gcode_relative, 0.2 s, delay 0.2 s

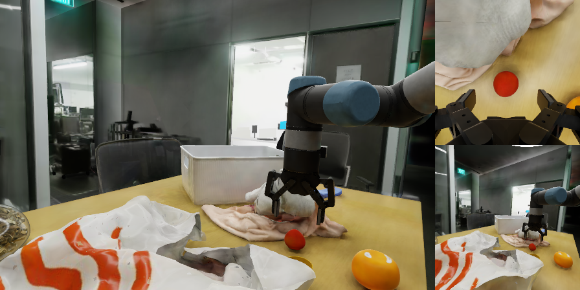R 384 -64 75, -1 0 -100, -95 -31 0, 85. Camera 107 493 301, 68 -72 -12, -72 -69 4

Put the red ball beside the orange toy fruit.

G91 G1 X-0.5 Y0.2 Z-11.9 A0.3 B0.4 C0.0 S66.4
